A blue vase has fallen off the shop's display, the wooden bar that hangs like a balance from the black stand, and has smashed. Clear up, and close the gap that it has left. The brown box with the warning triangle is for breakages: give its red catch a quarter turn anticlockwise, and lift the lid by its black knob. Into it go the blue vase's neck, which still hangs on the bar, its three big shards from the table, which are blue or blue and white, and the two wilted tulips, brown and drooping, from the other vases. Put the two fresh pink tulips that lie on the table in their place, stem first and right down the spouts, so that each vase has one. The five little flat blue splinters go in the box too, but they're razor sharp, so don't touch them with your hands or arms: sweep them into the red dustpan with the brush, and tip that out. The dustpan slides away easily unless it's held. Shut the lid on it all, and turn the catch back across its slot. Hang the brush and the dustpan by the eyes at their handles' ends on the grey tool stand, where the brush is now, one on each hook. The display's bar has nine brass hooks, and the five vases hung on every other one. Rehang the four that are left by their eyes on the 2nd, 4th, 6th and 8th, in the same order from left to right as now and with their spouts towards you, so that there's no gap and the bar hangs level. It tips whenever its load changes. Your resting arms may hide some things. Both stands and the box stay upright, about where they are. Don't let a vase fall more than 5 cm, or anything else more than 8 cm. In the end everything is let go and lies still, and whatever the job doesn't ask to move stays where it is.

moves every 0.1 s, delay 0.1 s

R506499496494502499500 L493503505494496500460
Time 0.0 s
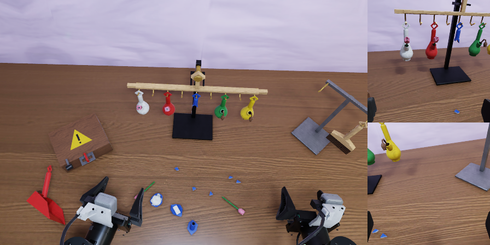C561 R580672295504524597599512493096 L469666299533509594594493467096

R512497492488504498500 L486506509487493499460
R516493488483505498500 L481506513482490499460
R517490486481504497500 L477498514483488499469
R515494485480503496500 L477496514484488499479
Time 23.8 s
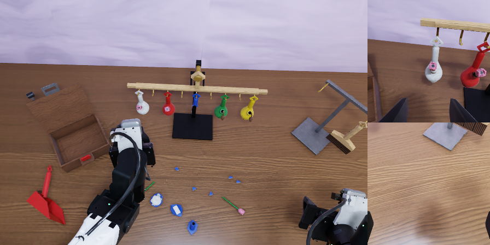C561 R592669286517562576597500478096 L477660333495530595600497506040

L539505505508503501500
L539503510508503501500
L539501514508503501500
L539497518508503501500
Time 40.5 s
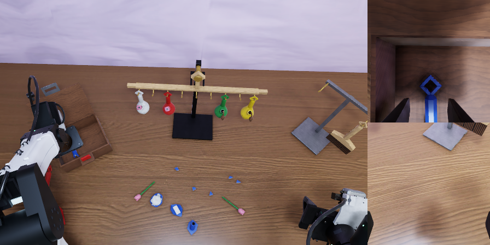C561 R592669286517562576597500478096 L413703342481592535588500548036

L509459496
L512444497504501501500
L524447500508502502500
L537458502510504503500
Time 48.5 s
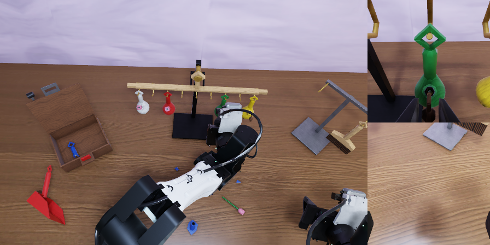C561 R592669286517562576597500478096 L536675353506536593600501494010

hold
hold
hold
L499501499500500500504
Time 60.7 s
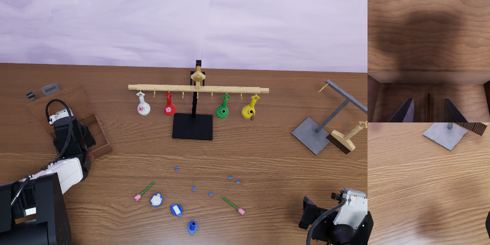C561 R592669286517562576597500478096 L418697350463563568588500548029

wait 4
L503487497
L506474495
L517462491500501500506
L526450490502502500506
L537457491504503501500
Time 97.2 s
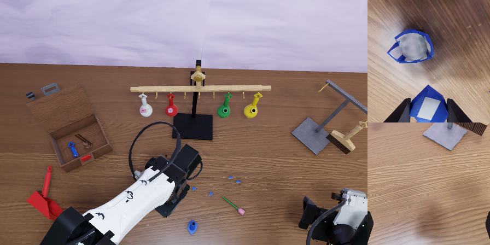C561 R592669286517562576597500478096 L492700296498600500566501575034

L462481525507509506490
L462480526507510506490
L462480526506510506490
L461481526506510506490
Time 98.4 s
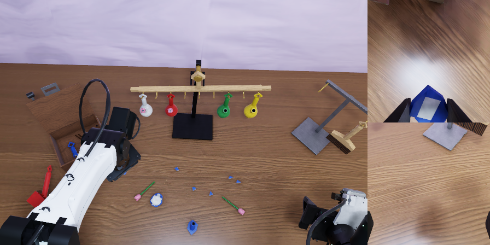C561 R592669286517562576597500478096 L457689320488598517576498565034

L461495533508510507490
L461497535507510507490
L461498534508510507490
L461498536508510507490
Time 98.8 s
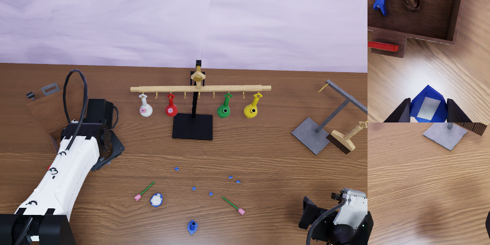C561 R592669286517562576597500478096 L445688328484596522580499560034

L461497536508510507490
L461497537509510507490
L461499537509509507490
L462501537509509507490
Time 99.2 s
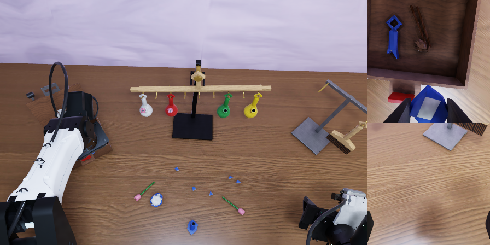C561 R592669286517562576597500478096 L433688336481594528583500555034

L466502536508509506490
L473512532508508504490
L481520528507507503490
L489519522506505502490
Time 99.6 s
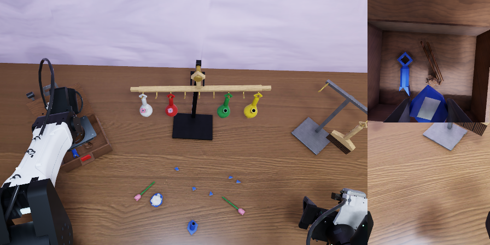C561 R592669286517562576597500478096 L424692343478592533586502551034

L494520518505504501490
L496519514504503501490
L496521511504503501490
L496522508503502500490
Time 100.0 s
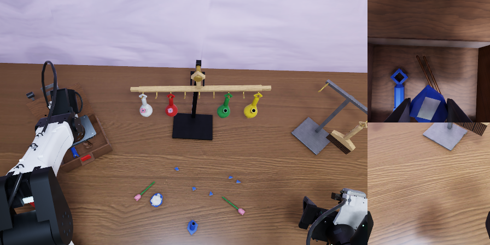C561 R592669286517562576597500478096 L423697347478591535587501550034

L496518506502502500490
L496515506503502500490
L497513506503502500490
L498514505
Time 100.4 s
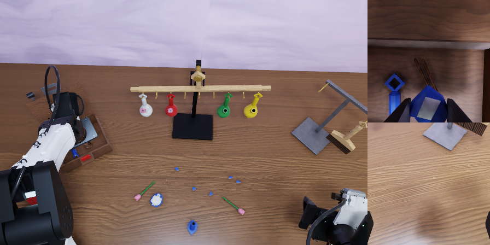C561 R592669286517562576597500478096 L423701348478591536587501549034

L498516504
L498517503
L498514502
L498510502
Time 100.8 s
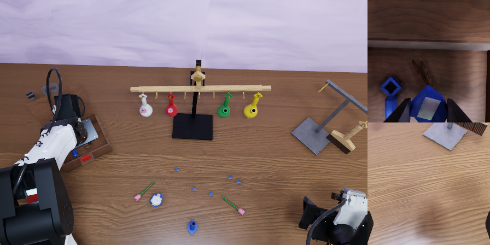C561 R592669286517562576597500478096 L423703348478590537587501549034

L498510501
L499510501
L499510501
L499510501
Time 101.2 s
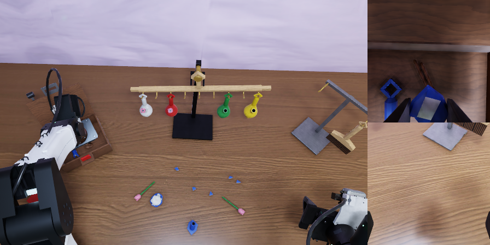C561 R592669286517562576597500478096 L422703348478590537587501549034

L499509500
L500506500
hold
L500496503
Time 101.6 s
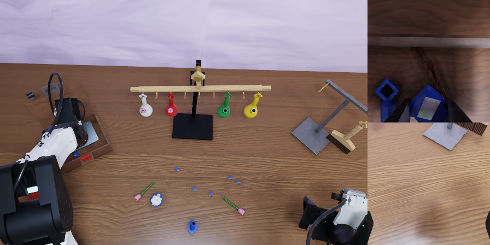C561 R592669286517562576597500478096 L422706348480591537588500548034

L499496502
L499497501
L500497500
L500497501
L500497501
L500497500
L500497500
L499497501
L500497500
L500497500
L499497500
L500497500
L499498500
L499497501
L499498501
L500497501
L499497501
L499497501
L499497501501500501514
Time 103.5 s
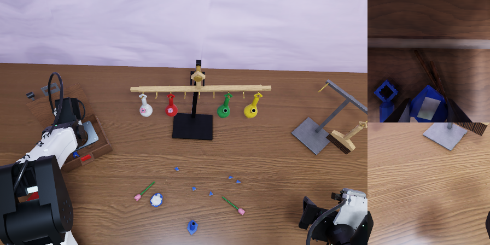C561 R592669286517562576597500478096 L422706348480591537588500548034

L499497502501500501513
L499498501501500501512
L499498501
hold
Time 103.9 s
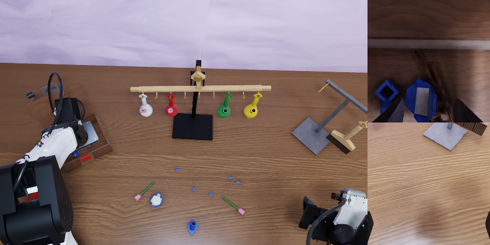C561 R592669286517562576597500478096 L422706348479590537588500548046

hold
hold
hold
L503488499
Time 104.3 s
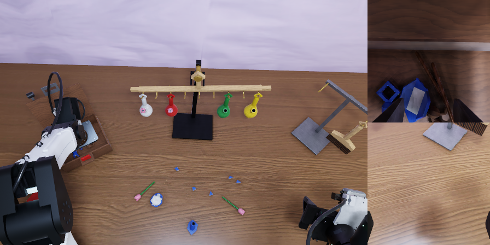C561 R592669286517562576597500478096 L422705348479590538588500548046

L506475497
L508461494
L508452492499501499500
L519462485496503499492
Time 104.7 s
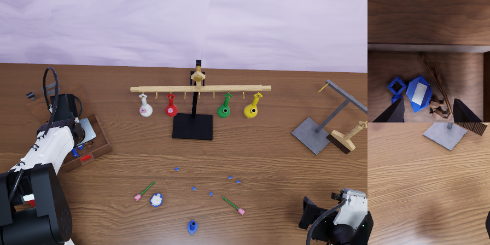C561 R592669286517562576597500478096 L422695348478589540588500548046

L530477476493506498492
L535493471490507498495
L537504467489507497500
L538511463487507497500
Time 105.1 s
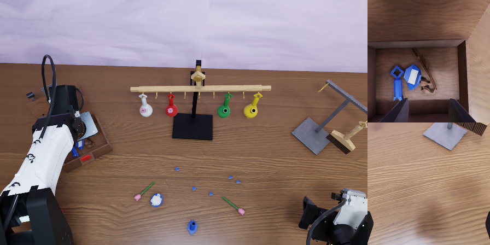C561 R592669286517562576597500478096 L430684344480589541591501542038

L540513461487508497500
L530511471490506498500
L529510471491506498500
L531509470491506498500
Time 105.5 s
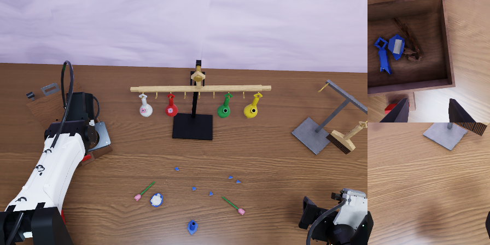C561 R592669286517562576597500478096 L440685336484592536594503534038

L537510465490507498500
L529509472491505498500
L528509471491505499500
L529510469490505499500
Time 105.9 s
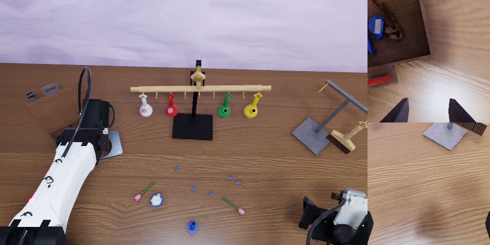C561 R592669286517562576597500478096 L450684329488593534596503526038

L535510463488506499500
L528509470490505499500
L526509469490504499500
L528510466489505499500
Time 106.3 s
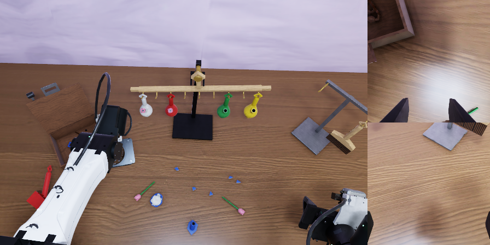C561 R592669286517562576597500478096 L460684323491595530598504518038

L533510462488506499500
L526509469490505499500
L525509468490504499500
L527510466489504499500
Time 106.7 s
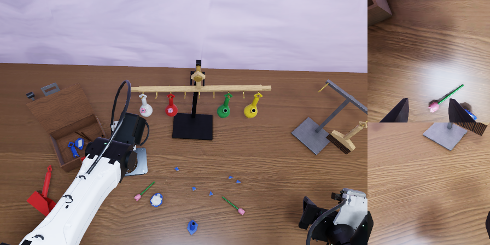C561 R592669286517562576597500478096 L469684316493596527599504510038

L533509462488506499500
L525509467489504500500
L523509467489504500500
L525508465488504500500
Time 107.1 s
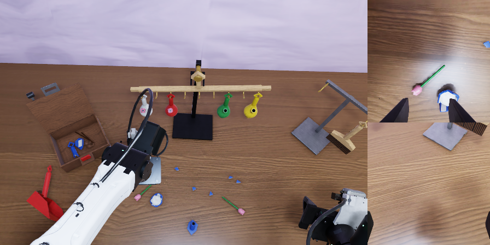C561 R592669286517562576597500478096 L478684309495597523600504502038

L531508461488506500500
L524507467489504500500
L523505469489503500500
L525504468489503500500
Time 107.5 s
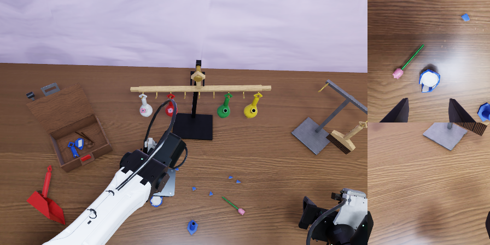C561 R592669286517562576597500478096 L487685301497598517600504494038

L532503465489505500500
L525504472490504500500
L523505473489503501500
L525507471488504502500
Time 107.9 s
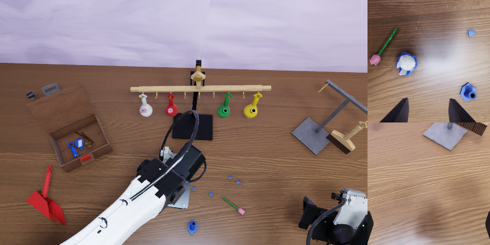C561 R592669286517562576597500478096 L496683294500599514599501487038

L531507466487506502500
L524508470488504502500
L519511472489503503500
L517513474489502504500
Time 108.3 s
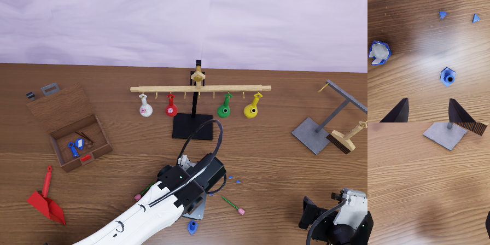C561 R592669286517562576597500478096 L506683287503600509598499479038

L519514474489503504500
L518514475490503504500
L509512481491501504500
L503515487492499504500
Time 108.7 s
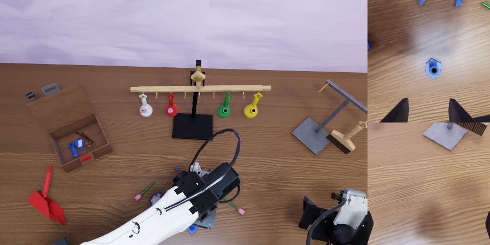C561 R592669286517562576597500478096 L512685282502600504597499474038

L499517490493499504500
L499520491494499504500
L498521491494499504500
L496523490494499504500
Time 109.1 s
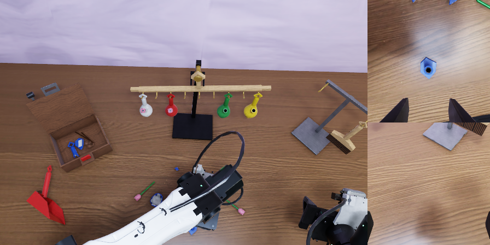C561 R592669286517562576597500478096 L513686282503600504597498474038

L495524489493499505500
L495524489493499505500
L495522489493499505500
L494519489493499505500
